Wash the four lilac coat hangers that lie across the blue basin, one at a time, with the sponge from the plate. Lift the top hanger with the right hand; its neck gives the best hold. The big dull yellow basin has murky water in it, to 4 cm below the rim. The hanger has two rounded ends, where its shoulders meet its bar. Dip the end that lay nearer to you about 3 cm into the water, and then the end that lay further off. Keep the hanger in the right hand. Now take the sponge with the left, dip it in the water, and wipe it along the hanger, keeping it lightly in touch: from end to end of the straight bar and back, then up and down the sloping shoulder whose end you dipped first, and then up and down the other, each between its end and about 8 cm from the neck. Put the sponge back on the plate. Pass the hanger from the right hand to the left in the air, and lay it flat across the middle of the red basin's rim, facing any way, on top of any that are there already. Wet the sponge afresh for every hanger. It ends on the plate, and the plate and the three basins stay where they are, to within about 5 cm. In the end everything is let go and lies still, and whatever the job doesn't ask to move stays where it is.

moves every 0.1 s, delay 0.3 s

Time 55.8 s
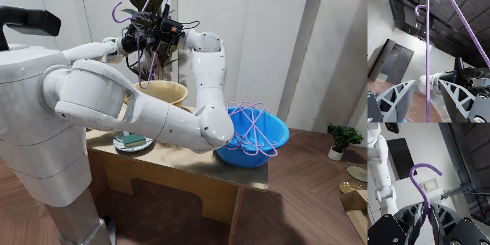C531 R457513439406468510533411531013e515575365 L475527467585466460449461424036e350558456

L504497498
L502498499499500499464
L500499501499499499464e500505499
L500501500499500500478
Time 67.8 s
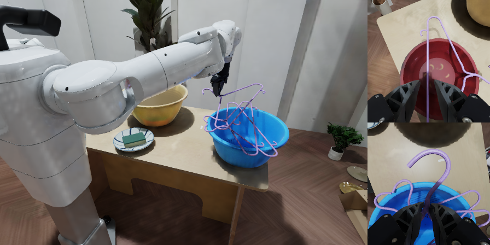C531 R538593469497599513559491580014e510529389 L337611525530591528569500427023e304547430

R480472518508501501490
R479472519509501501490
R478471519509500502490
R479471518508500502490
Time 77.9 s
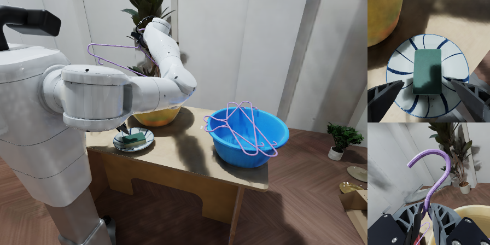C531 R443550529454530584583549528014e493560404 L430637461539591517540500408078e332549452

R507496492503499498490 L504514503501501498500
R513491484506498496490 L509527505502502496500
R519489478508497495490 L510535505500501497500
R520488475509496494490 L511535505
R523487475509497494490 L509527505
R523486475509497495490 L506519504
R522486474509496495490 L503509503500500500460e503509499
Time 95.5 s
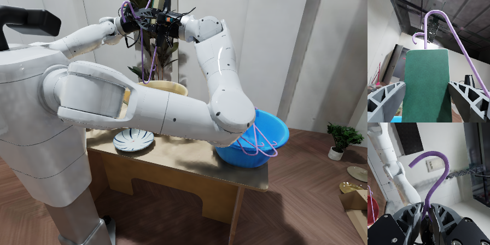C531 R460513447408486536525407527014e523559353 L475512481590470468458467415058e354551458

L495526493
L495525492
L493530490
L495527492e493517494
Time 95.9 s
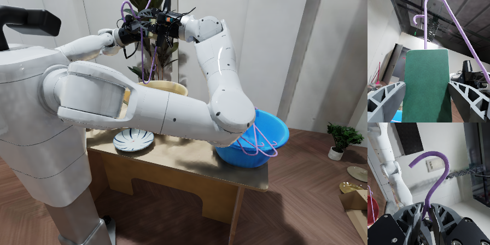C531 R460513447408486536525407527014e523559353 L473522478590470467458467416058e349557456

L495526492e494517494
L493528491499501499490
L495524493
L495525492
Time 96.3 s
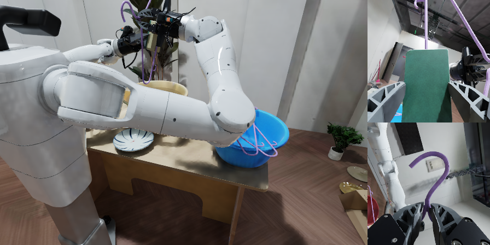C531 R460513447408486536525407527014e523559353 L470533474589470467458467416058e345562454

L493529490
L495526492
L494526492
L492530490
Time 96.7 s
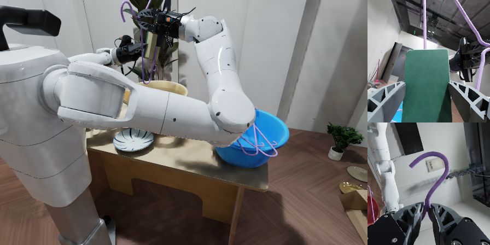C531 R460513447408486536525407527014e523559353 L468542471589469467457467416058e342566452

L495526492
L495525492
L493529490500501500490
L495527492e498514492
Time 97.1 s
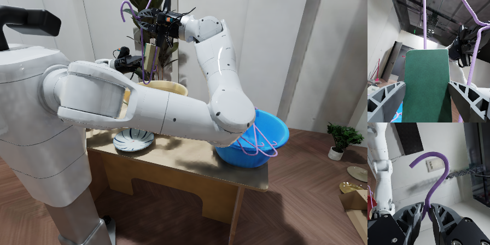C531 R460513447408486536525407527014e523559353 L465554468589470467457466416058e339571449

L495526493e498515491
L492528492
L494524494
L493508488499501500490
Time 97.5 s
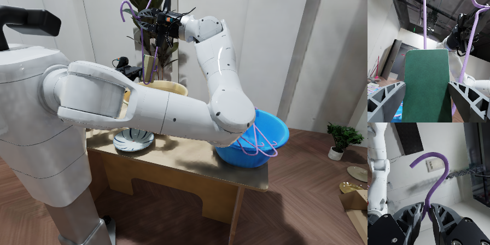C531 R460513447408486536525407527014e523559353 L463563465589470466457467416058e337574447

L490494480
L488490475
L487488474499501499490
L493481483
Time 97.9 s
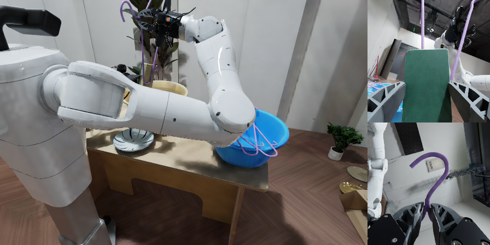C531 R460513447408486536525407527014e523559353 L460569461589470466456466417058e334577444

L500474492
L502469498
L502468498e500498501
L502469498e501499501
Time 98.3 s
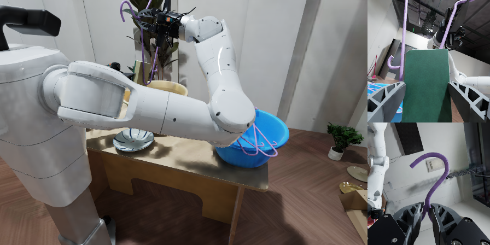C531 R460513447408486536525407527014e523559353 L457562453589469466456465418058e328575442

L502468498
L502469498
L501468498
L501469497
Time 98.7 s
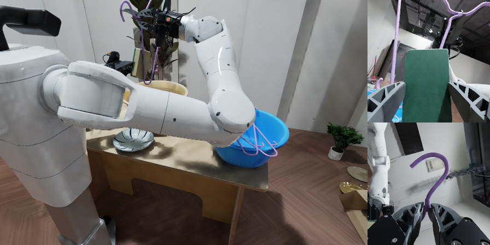C531 R460513447408486536525407527014e523559353 L458551453589469466456465418058e328573443

L502469497
L502469497
L502468497
L500494498501501498490
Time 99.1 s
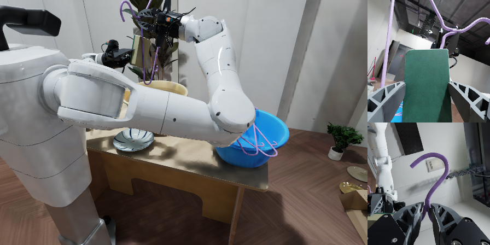C531 R460513447408486536525407527014e523559353 L459541452589469466456465418058e328570444

L498521499e502513495
L499528502498501500490e501514494
L499529503
L499533502
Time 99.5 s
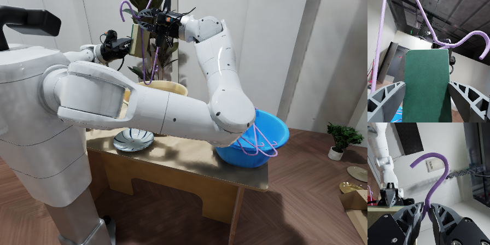C531 R460513447408486536525407527014e523559353 L459536451588468464454467417058e329569445

L500530502499501501490
L499529501
L499528502
L499529501499501500490
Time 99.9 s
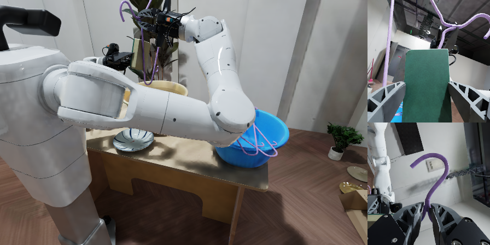C531 R460513447408486536525407527014e523559353 L458548452587468464453466418058e329574443

L500517501
L500514502
L499513501
L499515501e502509495
